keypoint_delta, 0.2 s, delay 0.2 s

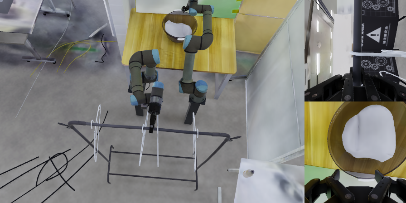R 355 1909 1849, -7 95 30, -99 -4 -11, 88. L -11 1427 444, -15 2 -99, -1 100 2, 20. Camera 2191, 0 91 41, 100 0 0

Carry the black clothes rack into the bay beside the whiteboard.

R500500500500500500500500500 L524488511511482498511522498
